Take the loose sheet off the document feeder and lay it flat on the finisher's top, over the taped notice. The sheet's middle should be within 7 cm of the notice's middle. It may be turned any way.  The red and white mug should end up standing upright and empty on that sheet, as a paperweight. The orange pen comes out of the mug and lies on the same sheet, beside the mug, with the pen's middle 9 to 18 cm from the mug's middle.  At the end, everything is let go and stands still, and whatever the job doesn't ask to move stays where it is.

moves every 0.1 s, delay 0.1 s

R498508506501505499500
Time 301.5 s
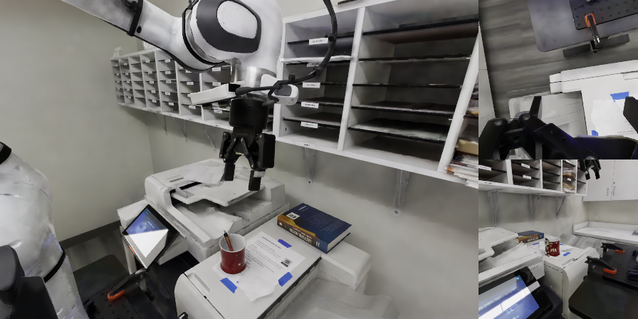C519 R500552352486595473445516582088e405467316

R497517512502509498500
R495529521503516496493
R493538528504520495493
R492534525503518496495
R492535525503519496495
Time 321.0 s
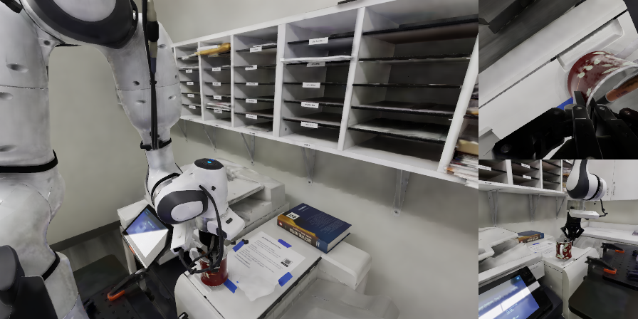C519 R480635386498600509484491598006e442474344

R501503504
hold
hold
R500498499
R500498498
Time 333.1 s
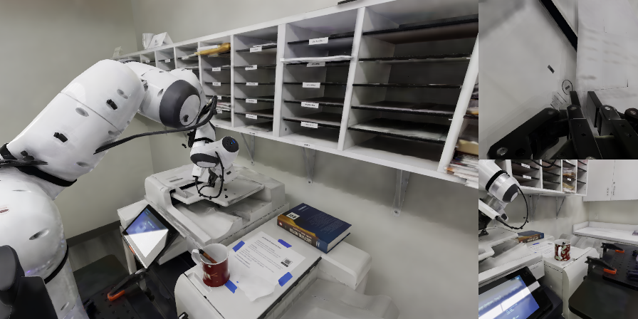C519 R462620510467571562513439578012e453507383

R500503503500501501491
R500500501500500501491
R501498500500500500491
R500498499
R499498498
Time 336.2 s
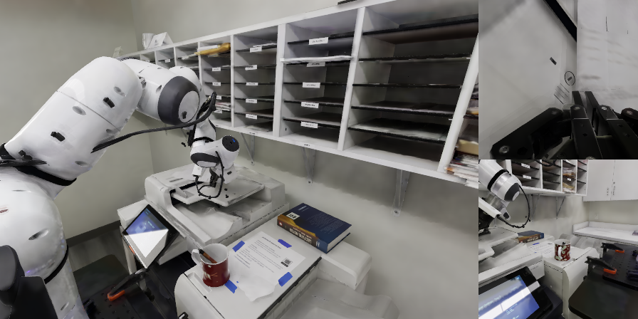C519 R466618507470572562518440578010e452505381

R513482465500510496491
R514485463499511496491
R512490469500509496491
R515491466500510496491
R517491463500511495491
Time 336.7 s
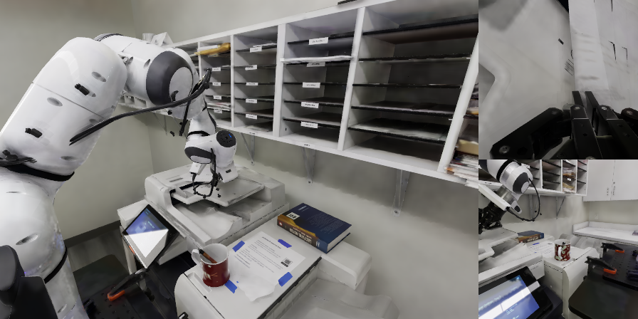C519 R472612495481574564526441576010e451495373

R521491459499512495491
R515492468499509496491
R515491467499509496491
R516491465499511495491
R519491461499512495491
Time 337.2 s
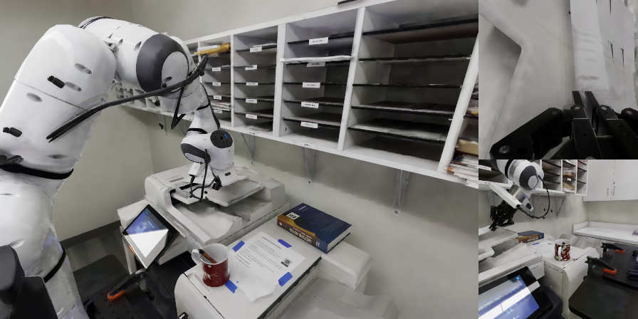C519 R479610482492576565535441573009e451489366

R515492469499509496491
R515493468499508496491
R515493465499508496491
R516494460499509496491
R512494469499507496491
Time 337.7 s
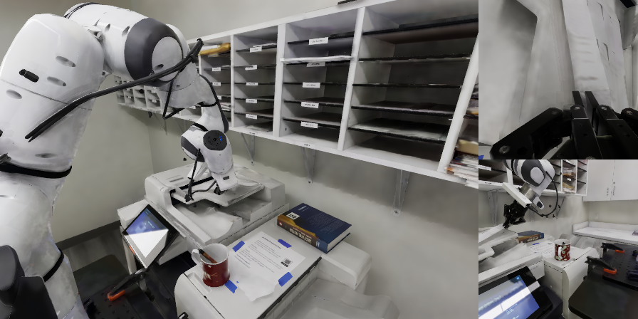C519 R485609468504577564542441569009e450485361

R512494467499506496491
R511495465499505497491
R510496460500505497491
R506496470500504498491
R505497469501503498491
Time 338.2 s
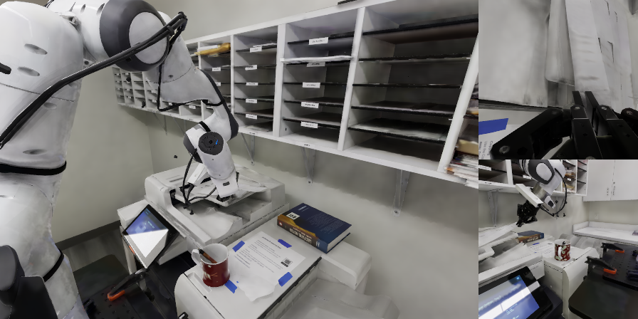C519 R492609453512578561547441565009e445480357

R503498468501502498491
R504500462501502498491
R502499471
R503499469
R503500467501500498491
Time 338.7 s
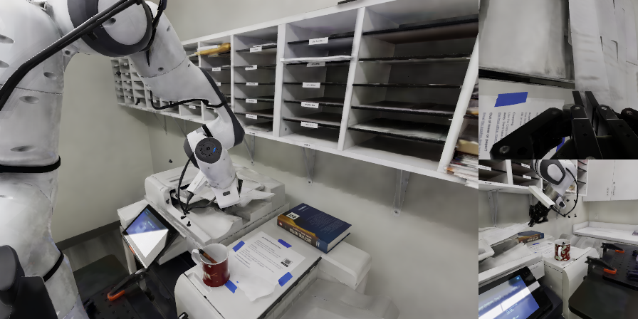C519 R495610439516578560550441563009e441476352

R505502461
R504501470
R506503469501499498491
R507505468
R509507464501499498491
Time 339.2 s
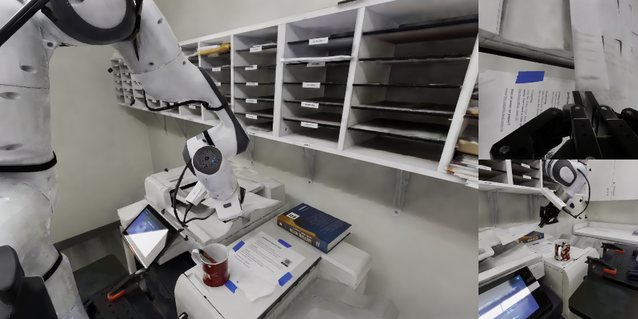C519 R497612425518578560552441562009e439474347

R508505472
R510508472
R512510472500498498491
R515513468500498498491
R513511476500497497491
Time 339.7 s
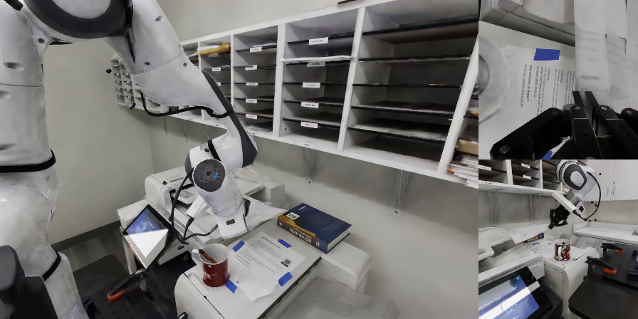C519 R501616412519578559553441561009e439473344

R516514477500497497491
R519519477500497498491
R522525474500497498491
R519523481500497499491
R521528481500497499491
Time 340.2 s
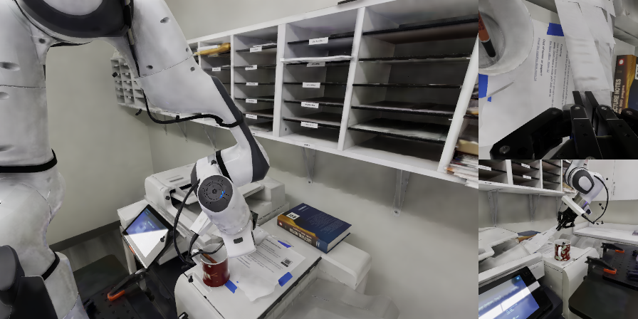C519 R507620400520578559553440560009e443474341

R523532482500496499491
R525532483500496498491
R527539484499497498491
R527544486499497498491
R522537494499497499491
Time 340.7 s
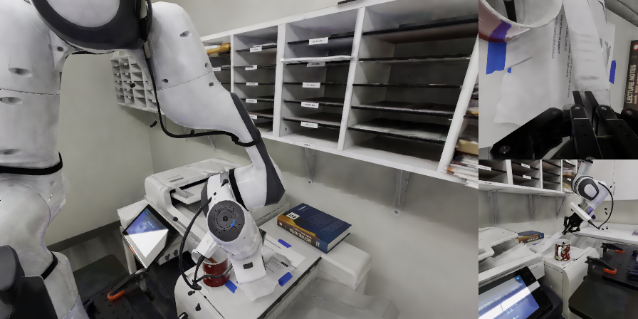C519 R512629390520578560553440560009e451478340

R519538498500497499491
R517537501500497498491
R516535501499497498491
R515531502499498498491
R515528503
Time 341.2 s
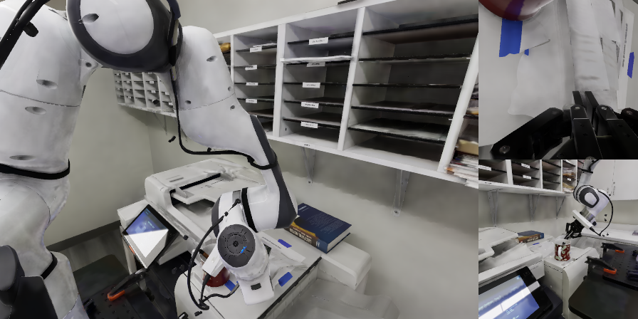C519 R514639387518578560553441561009e460484341

R515525504
R514523504500499497491
R513522503500499497491
R513521503
R512521503
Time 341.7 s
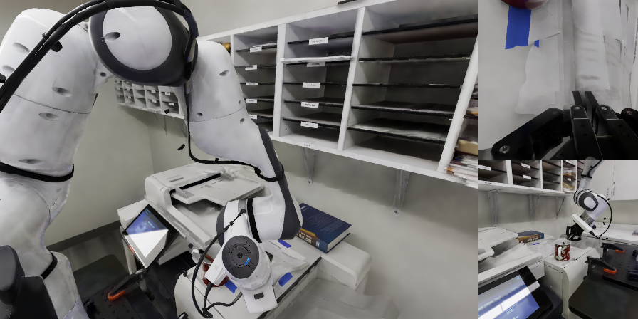C519 R516644386518578560552441562009e465488342

R512520504
R512518504
R511515505
R510513505
R510511505
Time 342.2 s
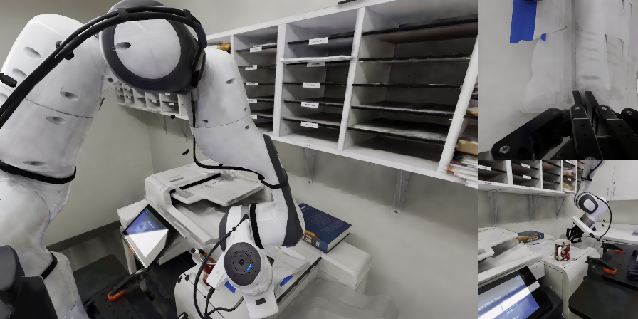C519 R516647386518578560552441562009e467490343

R510510505
R509510505
R508510504
R505508503
R502505502
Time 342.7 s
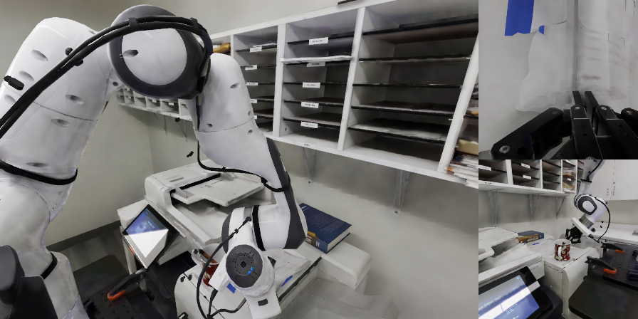C519 R518649386519578560551440562009e469492343

hold
hold
R499497499
R499497499
R499497499
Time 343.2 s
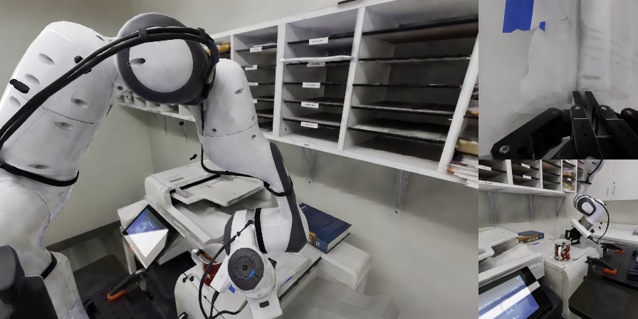C519 R519651387519577560550440562009e470494343

R499498499
R499498499
R499497499
R499497499
R499497499
R499498499
R498498500
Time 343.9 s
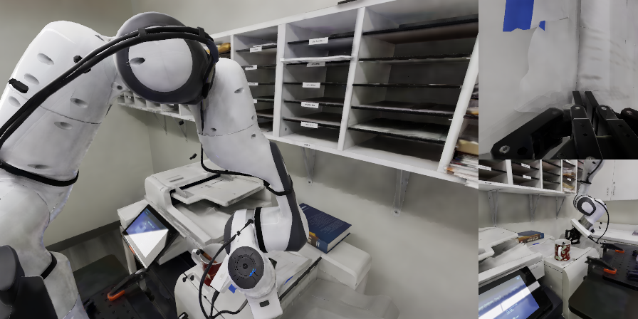C519 R519650387519578560550440562009e470493343

R498499500
R497499500
R497500500
R498500500
hold
hold
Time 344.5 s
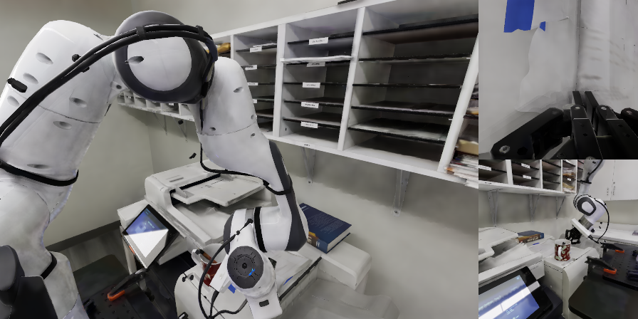C519 R519650387519578560550440562009e470493343

hold
R500499501500500500520
R500500501500500500520
R499500501500500500519
R499500500500500500509
hold
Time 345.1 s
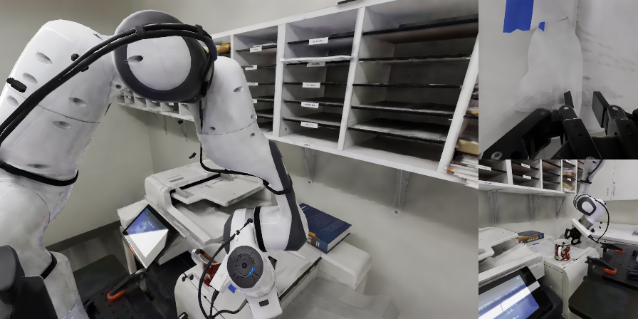C519 R519650387519578560550440562028e470493343

hold
hold
hold
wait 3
R499497489
R497493478
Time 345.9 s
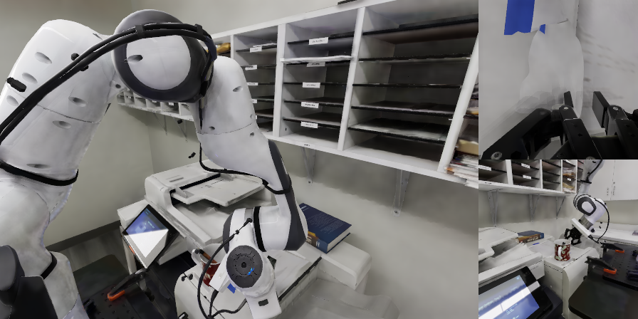C519 R518650387519578560550440562028e469492343

R494484475498497500500
R491475477496493500500
R487461488493489499500
R483451495489485499500
R479444501486483499500
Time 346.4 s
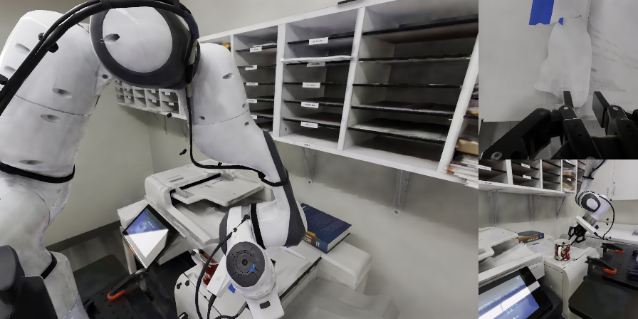C519 R516645379516581556546443569028e464487341

R476440505484481499500
R472443507484480498500
R469447506483480498500
R464457505483481498500
R460466504483481498500
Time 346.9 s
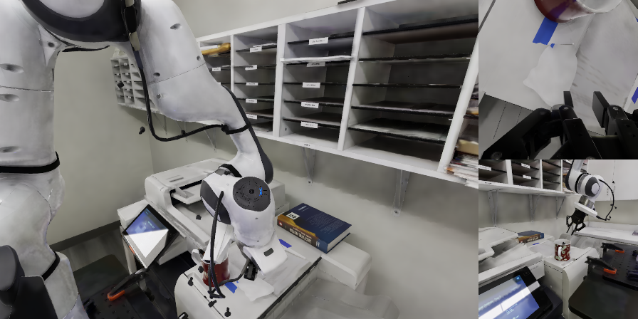C519 R509626382504591542525458587028e445475340

R455478505483481497506
R454487505483482497506
R465493504488487498505
R469498504490489498500
R475501503491490498500
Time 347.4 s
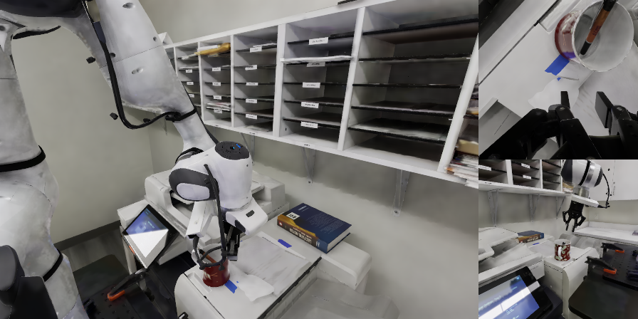C519 R494619385498597524503476597034e430469337

R478502503491491497500
R481502504492492497500
R485501505494494498500
R488500504496495498506
R491499504496495498506
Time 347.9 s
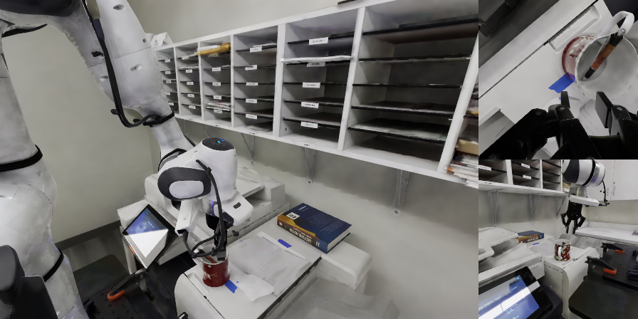C519 R485621386497599515492485599035e427468337

R492499503497495498500
R493499504497496498500
R492499504497496498500
R493499504496496498500
R495499504497497498500
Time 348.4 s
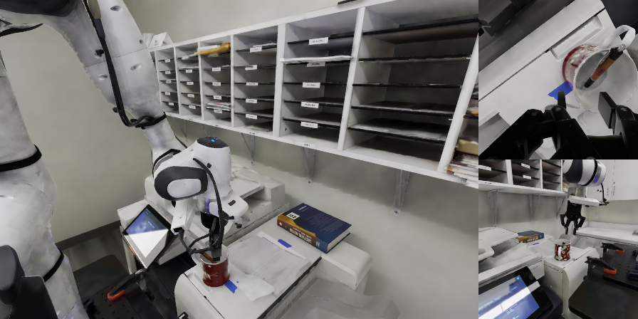C519 R482621387497599511487488598041e426468337

R498498503498498498500
R500498502
R501498502
R502498502
R502498502
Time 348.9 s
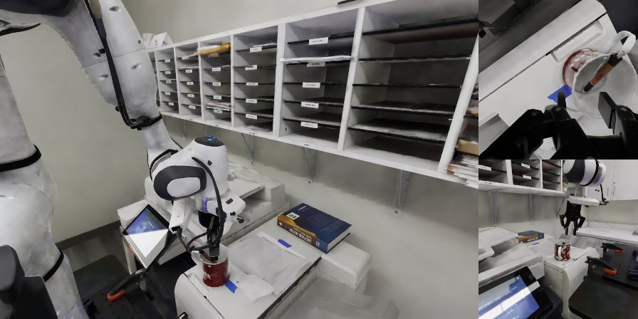C519 R480621387497600510485490598041e425468337

R502498502
R501499501
hold
R501500498
R501500498
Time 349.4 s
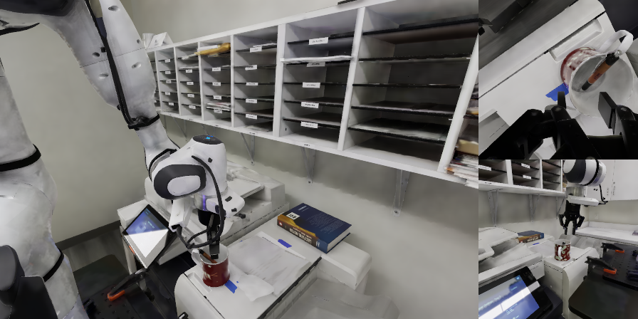C519 R480621388498600509485491598041e425468337

R501500498
hold
hold
hold
hold
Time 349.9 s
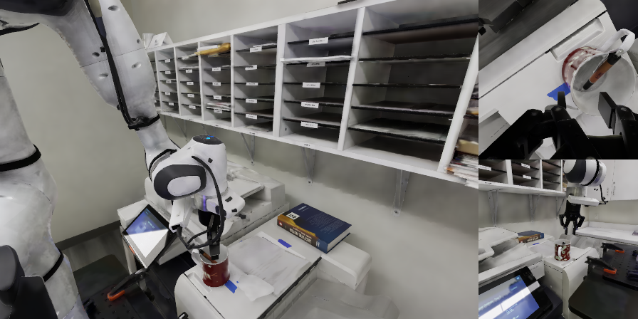C519 R481621387498600509485491598041e425468337

R500511500
R499521500
R499521500
R498527501
R500529503
R500529503
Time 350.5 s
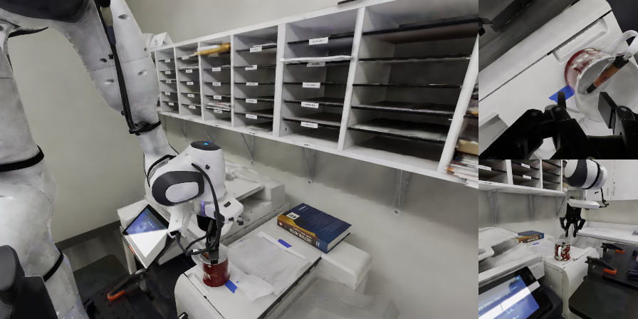C519 R480625387500600509485491598041e428469339

R500527503
R501524504
R503521505
R504519505
R505518506
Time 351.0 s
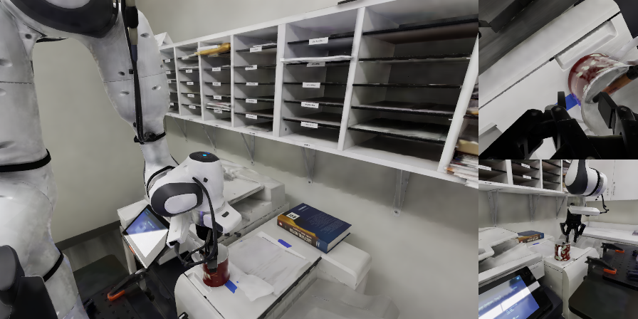C519 R479631386500600509485492599041e435471343

R505518505
R505517505
R505515504
R505512504
R505510504
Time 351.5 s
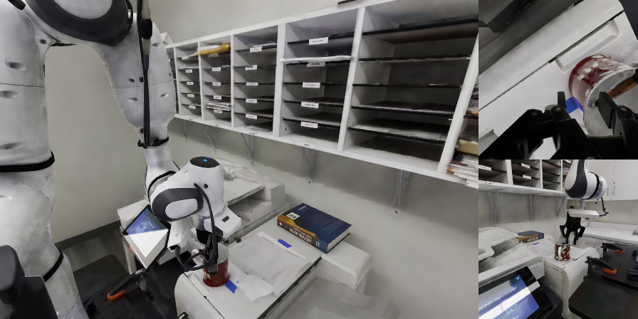C519 R479634386500600509486491599041e439473345

R505508504
R504508504
R504508504
R504507503
R503506502
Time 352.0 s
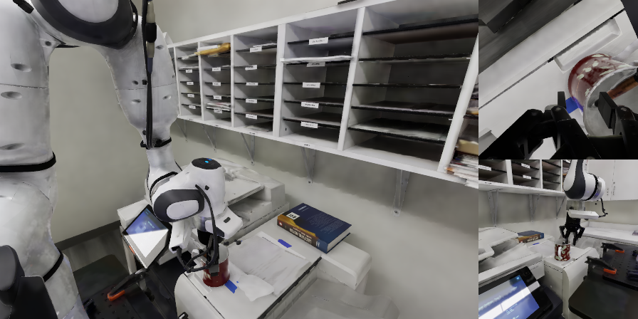C519 R480636387499600509485491598041e440474346

R502504501
hold
hold
R499498500
R499498499
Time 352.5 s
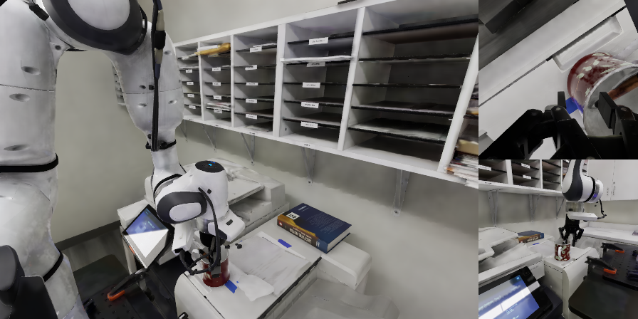C519 R480637388498600509485491598041e443475347

R499498499
R499498499
R499498499
R499498499
R499498499
R499498499
R499498499
R499498499
R499498499
R499498499
R498499499
R498499499
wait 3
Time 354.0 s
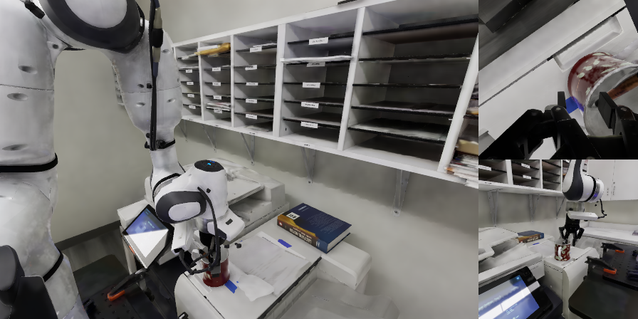C519 R480637387499600509485491598041e442475347

hold
hold
R499500501500500501460
R499500501500500501460
R499500501500500501463
R500500500500500501473
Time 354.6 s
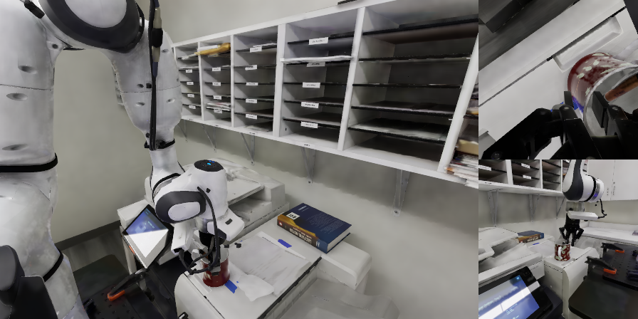C519 R480637387499600509484491598023e442475347

R500500500500500501483
R500500500500500501492
R500501500500500501494
R500501500500500501494
R500501500500500501494
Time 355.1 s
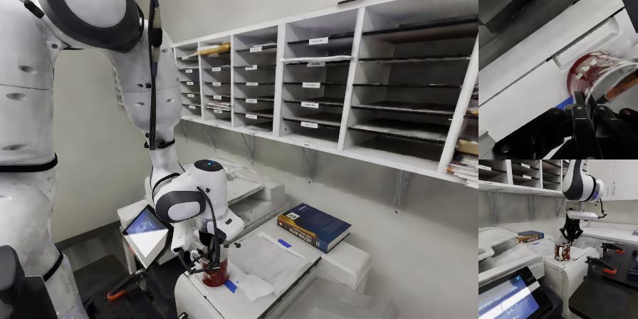C519 R480637388498600509485491598006e442475347

hold
hold
hold
hold
hold
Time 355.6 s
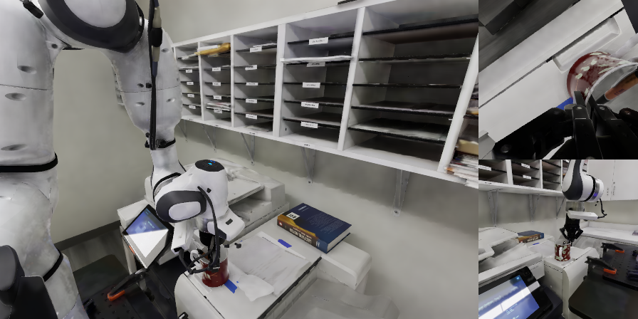C519 R480637388498600509485491598006e442475347

hold
hold
hold
R501488500
R501475500
R506467504500498499494
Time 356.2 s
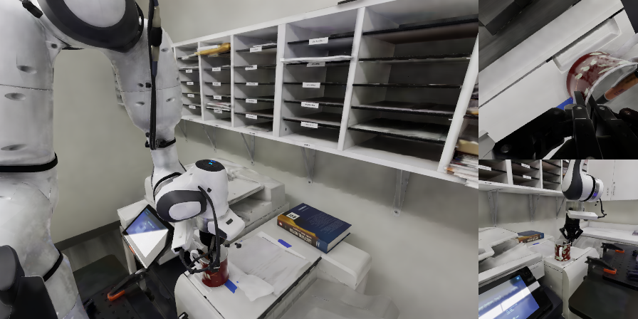C519 R480636388497600509485491598006e441474346

R513462508500496498494
R524468517500492497495
R534476524500488497495
R534485523500489498495
R537493526500488498495
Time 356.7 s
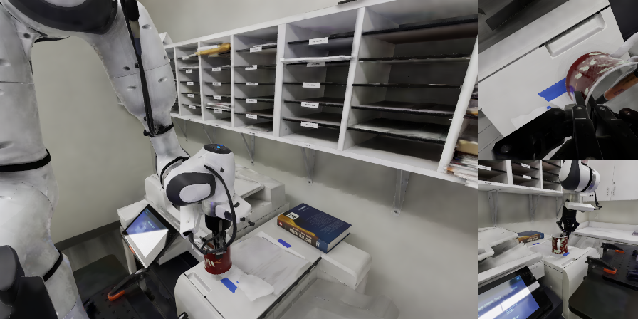C519 R484627392496600509476490597006e435471343

R539498529500486499495
R543502532500485499495
R535504525500489499495
R537505526500488499495
R539505527499487499495
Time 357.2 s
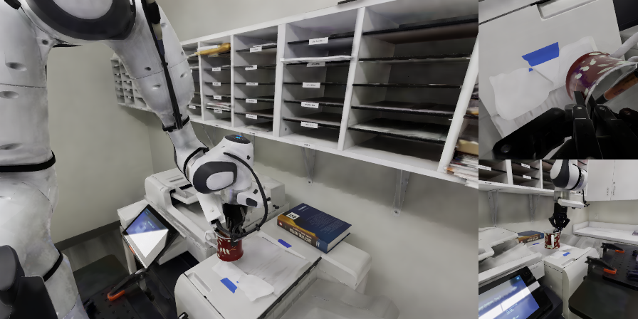C519 R495624402495599509461489591006e441474345

R543504531499485498495
R537504524499489498495
R538505525499488498495
R538506525499487499495
R532505521499490499495
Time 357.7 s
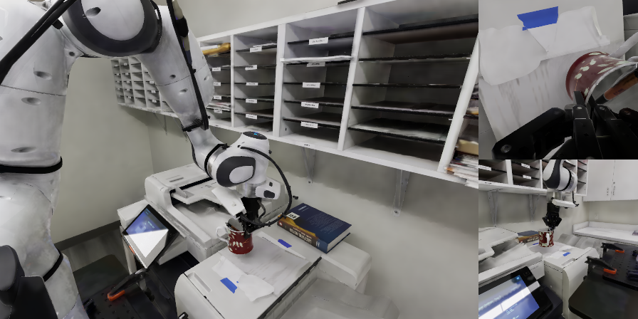C519 R506624411493599508447489584006e448479349

R531510519499492499495
R528515517499492498495
R523521512499494498495
R518523508499496498495
R514523505499497498495
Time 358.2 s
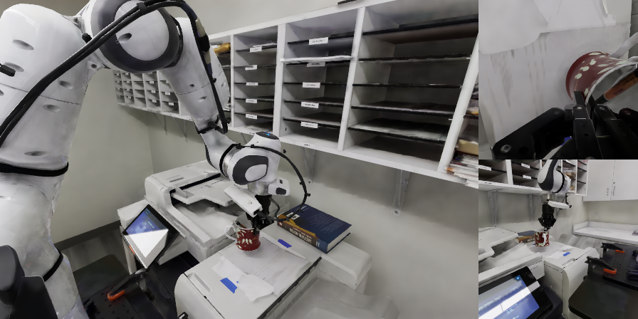C519 R513627417492599508439489578006e455484352

R512517503499498498495
R511515503499499497495
R511513503499499496495
R511513503500499496495
R510513503500500496495
